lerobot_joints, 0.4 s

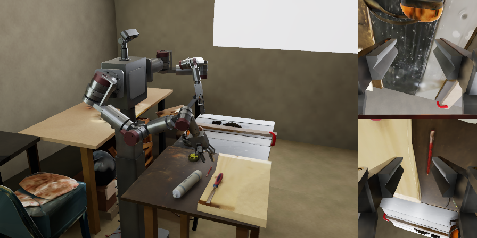R joints 150 -75 -78 -54 27 99 91, 560 -232 102, 24 40 -88, -96 -1 -26, 38. L joints 2 50 -14 -120 -78 90 75, 386 261 195, 26 -14 -96, -15 97 -18, 49. Camera 942 -1736 901, -32 88 -34, 94 34 0
{"right_j1.pos": 149.6, "right_j2.pos": -74.6, "right_j3.pos": -78.2, "right_j4.pos": -53.5, "right_j5.pos": 26.6, "right_j6.pos": 99.4, "right_j7.pos": 91.2, "right_grip.pos": 46, "left_j1.pos": 2.4, "left_j2.pos": 50.4, "left_j3.pos": -13.7, "left_j4.pos": -119.9, "left_j5.pos": -78.3, "left_j6.pos": 90.2, "left_j7.pos": 74.6, "left_grip.pos": 59}

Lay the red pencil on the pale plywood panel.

{"right_j1.pos": 150.2, "right_j2.pos": -75.6, "right_j3.pos": -77.5, "right_j4.pos": -50.9, "right_j5.pos": 24.8, "right_j6.pos": 99.4, "right_j7.pos": 90.9, "right_grip.pos": 44, "left_j1.pos": 2.4, "left_j2.pos": 50.4, "left_j3.pos": -13.7, "left_j4.pos": -119.9, "left_j5.pos": -78.3, "left_j6.pos": 90.2, "left_j7.pos": 74.6, "left_grip.pos": 60}
